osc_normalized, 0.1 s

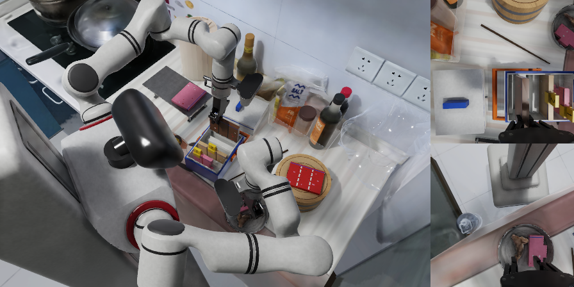R 262 -157 89, 0 0 -100, 8 100 0, 35. L 329 138 144, -3 5 -100, -88 -47 0, 12. Camera 9 -397 978, 27 46 -84, 86 -50 0

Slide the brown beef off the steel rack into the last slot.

[0.000, 0.000, 0.000, 0.000, 0.000, 0.000, -0.11, 0.001, 0.002, -0.068, 0.000, 0.000, 0.000, 1.00]
